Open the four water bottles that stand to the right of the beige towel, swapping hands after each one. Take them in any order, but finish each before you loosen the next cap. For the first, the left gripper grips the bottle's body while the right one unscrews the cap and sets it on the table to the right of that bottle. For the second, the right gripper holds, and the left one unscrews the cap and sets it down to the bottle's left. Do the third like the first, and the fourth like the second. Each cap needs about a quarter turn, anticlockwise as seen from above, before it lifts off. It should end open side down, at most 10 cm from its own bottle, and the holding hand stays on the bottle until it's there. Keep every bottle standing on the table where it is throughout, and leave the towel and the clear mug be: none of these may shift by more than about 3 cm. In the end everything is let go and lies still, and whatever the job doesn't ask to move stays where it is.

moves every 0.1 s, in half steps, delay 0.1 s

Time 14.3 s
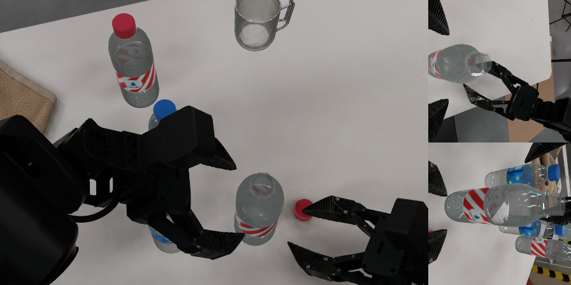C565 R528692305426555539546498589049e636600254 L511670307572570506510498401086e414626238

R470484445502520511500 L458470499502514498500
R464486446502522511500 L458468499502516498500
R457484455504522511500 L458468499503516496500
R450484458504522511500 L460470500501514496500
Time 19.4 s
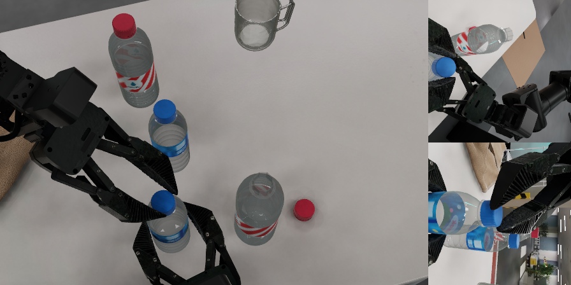C565 R482685311457526586590500544053e592649236 L487663304572561467459499409030e409611246

R500502500500500500491 L498504500500500500491e496492501
R500502500500500500491 L498504500498498502491e496492501
R500502500500500500491 L496506499
L496504499
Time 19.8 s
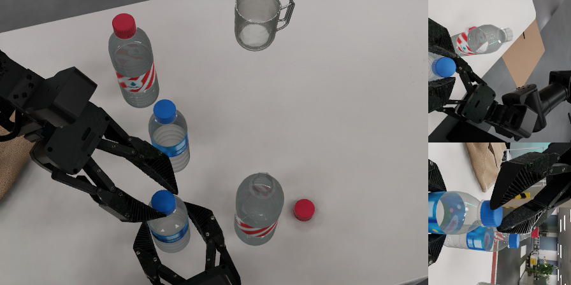C565 R482685311457526587590500544053e592649236 L487663304572561468459499409030e409611246

L498504500
L498504500
L498504500
L500502500500490500490
L502500502500480500490
L500500500500470500490
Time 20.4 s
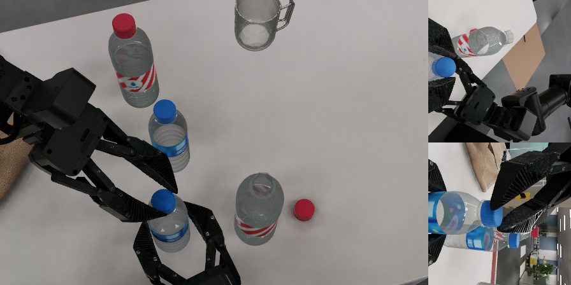C565 R482685311457526587590500544053e592649236 L487663304573561471464499407030e407610244

L500500500500464500490
L500500500500462500490
L500500500500460500490
L500500500500460500490
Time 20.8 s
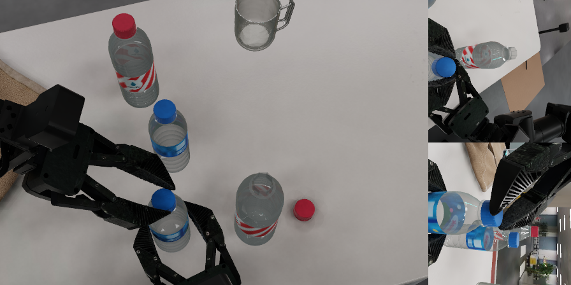C565 R482685311457526587590500544053e592649236 L488663305579561492490499400030e399609235

L500500500500462500490
L498500500498462500490
L498500500498462500490
L498500500500462502490
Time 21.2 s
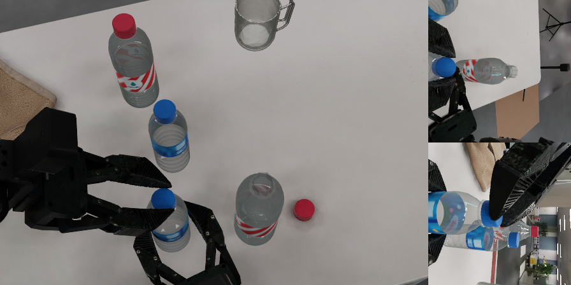C565 R482685311457526587590500544053e592649236 L488663306578561515519499402030e394608225

L498500500500460502490
L498500500500460500490
L496500499500462500490
L496500499500462500490
